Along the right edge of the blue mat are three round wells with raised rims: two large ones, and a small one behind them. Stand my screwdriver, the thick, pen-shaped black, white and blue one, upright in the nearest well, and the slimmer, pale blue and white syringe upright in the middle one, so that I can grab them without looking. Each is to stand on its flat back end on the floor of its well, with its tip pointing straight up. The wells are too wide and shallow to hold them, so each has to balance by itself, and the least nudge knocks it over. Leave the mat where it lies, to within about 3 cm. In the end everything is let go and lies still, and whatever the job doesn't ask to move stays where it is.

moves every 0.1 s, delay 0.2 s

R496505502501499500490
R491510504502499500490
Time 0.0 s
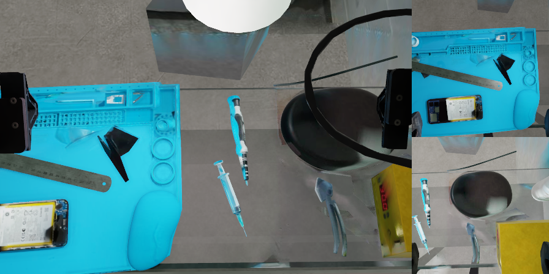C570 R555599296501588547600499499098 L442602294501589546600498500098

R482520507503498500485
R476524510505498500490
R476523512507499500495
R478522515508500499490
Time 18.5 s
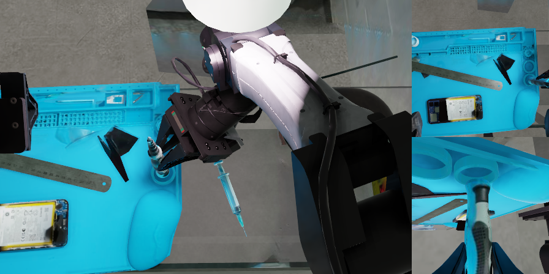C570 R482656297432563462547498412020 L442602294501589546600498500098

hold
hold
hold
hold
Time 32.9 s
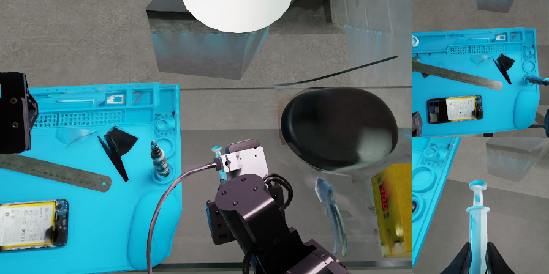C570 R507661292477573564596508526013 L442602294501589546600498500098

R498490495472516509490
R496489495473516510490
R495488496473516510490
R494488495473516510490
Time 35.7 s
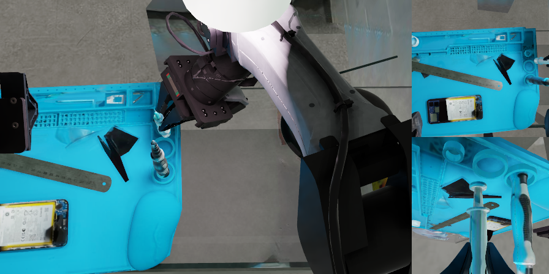C570 R483650310438574475545508411013 L442602294501589546600498500098

R496505492491503502490
R497504491492502501490
R498503491492501500490
R498502491493501500490
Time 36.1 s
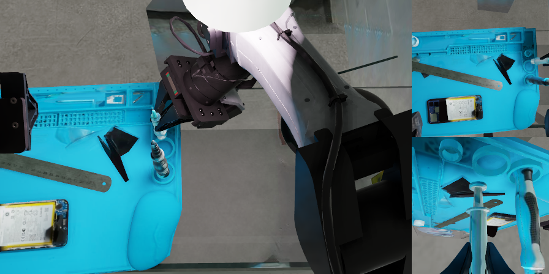C570 R482651310435571474542505409013 L442602294501589546600498500098

R498501491493500500490
R499501491493500500490
R499501491493500500490
R499500492495500500490
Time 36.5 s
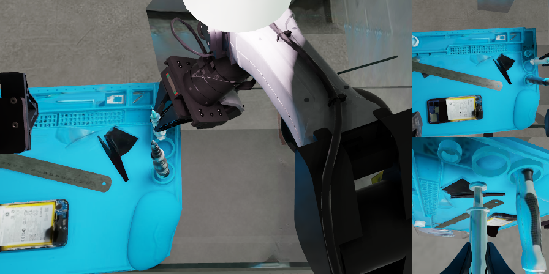C570 R482652310435571473541504409013 L442602294501589546600498500098

R499499495497500500490
R500498497
R501498499
R500499500
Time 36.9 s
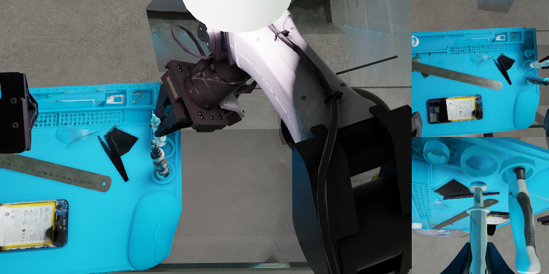C570 R482652308435570470541499409013 L442602294501589546600498500098

hold
hold
hold
hold
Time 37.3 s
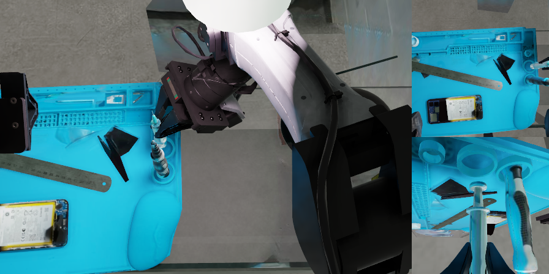C570 R482652308435569470541498409013 L442602294501589546600498500098

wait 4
R500503502
R499507502
R499510503
R499514503
R499517501
R500519499
R500516498
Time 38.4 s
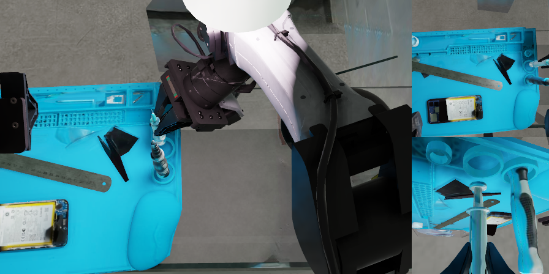C570 R481653309434570471541500409013 L442602294501589546600498500098

R500515498
R500514498
R501515497
R501515496
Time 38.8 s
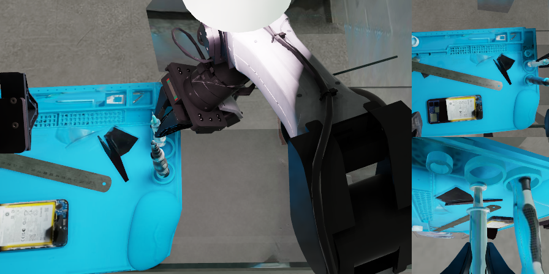C570 R481655309434570471541500409013 L442602294501589546600498500098

R501514496
R501513496
R501511497
R500510497
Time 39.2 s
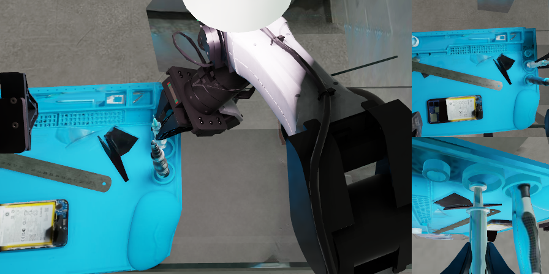C570 R482657309434570471541500409013 L442602294501589546600498500098

R500509497
R501509497
R501508497
R501508497
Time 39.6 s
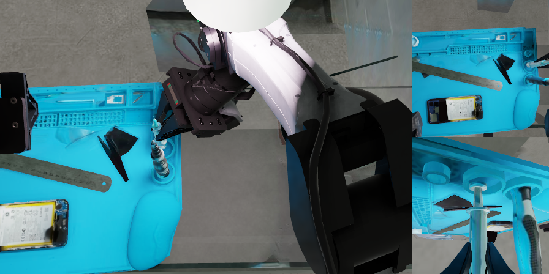C570 R481658309434570471541501409013 L442602294501589546600498500098

R500507497
R500505498
R500502499
hold
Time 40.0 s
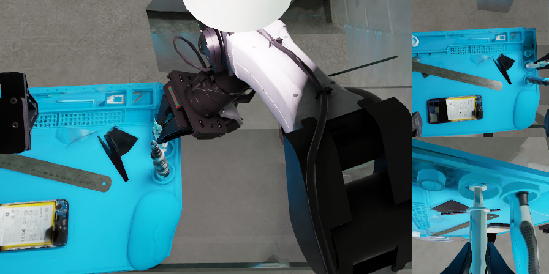C570 R482659308434569470540499409013 L442602294501589546600498500098

hold
R500501500500500500515
R500501500500500500515
R500501500500500500513
hold
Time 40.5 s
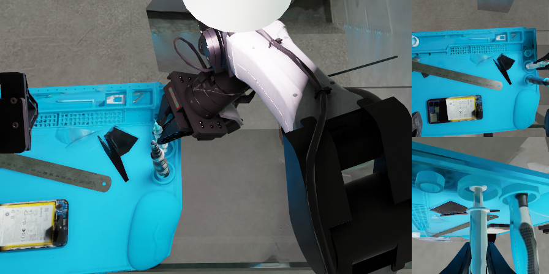C570 R482660308434569470540499409020 L442602294501589546600498500098

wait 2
R504495502501501500500
R509491503502502500500
R519481507504505501500
R528471511506508501500
R536460515509510502500
R538450516511510502500
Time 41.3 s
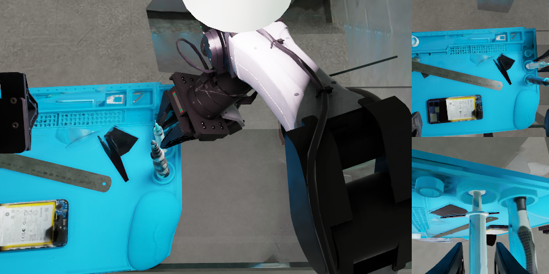C570 R484660309434569471539499408027 L442602294501589546600498500098

R525460508509506501500
R513473501506502501500
R505484498504499500500
R502487498503499500500
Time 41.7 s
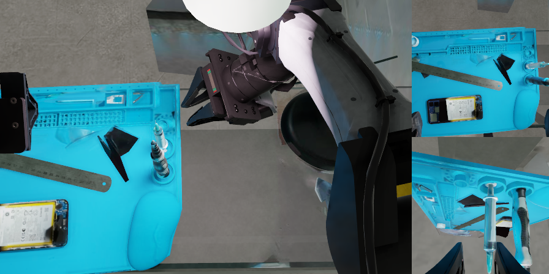C570 R494651314430570484528506404027 L442602294501589546600498500098

R502487498503499500500
R502487499503499500500
R502487499504499500500
R501488501504499500500
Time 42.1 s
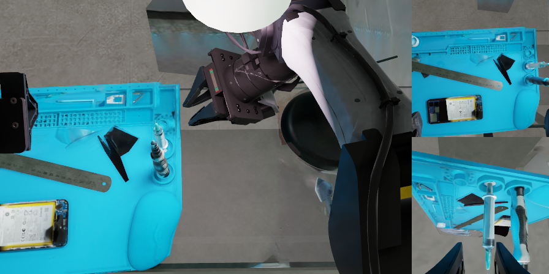C570 R494650314430570483528505404027 L442602294501589546600498500098

R501491502503500500500
R501496502
R501500502
hold
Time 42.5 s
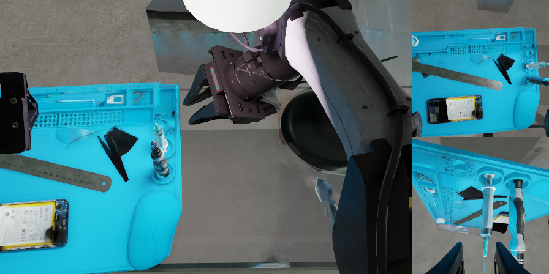C570 R494647313430570485529508405027 L442602294501589546600498500098

hold
hold
hold
hold
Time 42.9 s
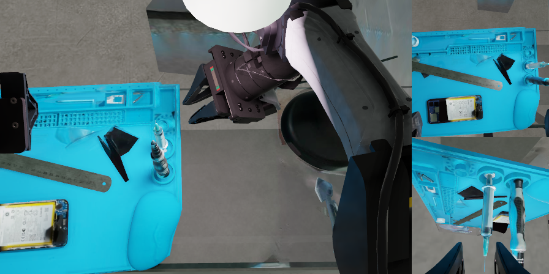C570 R494647313430570485529508405027 L442602294501589546600498500098

hold
hold
hold
hold
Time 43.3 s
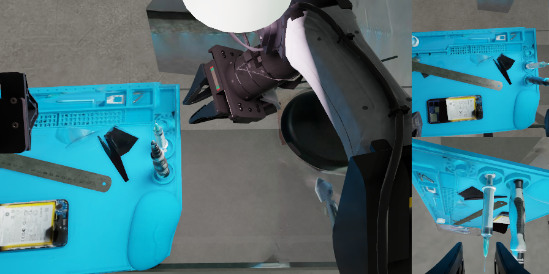C570 R494647313430570485529508405027 L442602294501589546600498500098

hold
hold
hold
hold
